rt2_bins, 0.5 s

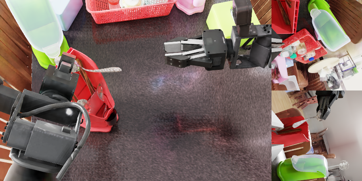R 456 -165 284, 44 89 -12, 85 -46 -27, 31. L 498 58 360, 78 -40 -49, 21 -56 80, 10. Camera 179 69 888, 35 -18 -92, -46 -89 0

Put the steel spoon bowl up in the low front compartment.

0 117 137 117 57 117 125 177 120 123 134 196 102 99 255
